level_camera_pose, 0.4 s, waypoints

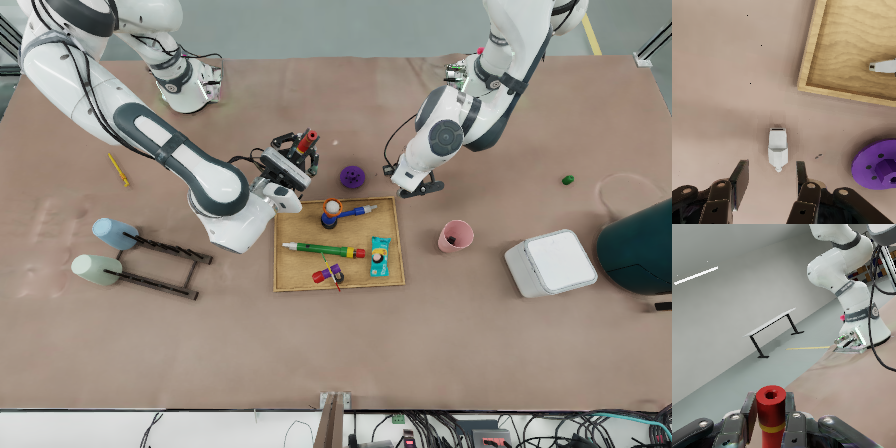R -77 685 486, 49 9 87, 76 45 -48, 24. L 176 862 485, -9 94 33, -97 -1 -24, 40. Camera 933, -2 94 34, 100 2 0
R481671372549509587576545452024 L544715371491594533403499476040

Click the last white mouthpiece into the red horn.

R481671372549509587576545452000 L542728376491594533403500476040
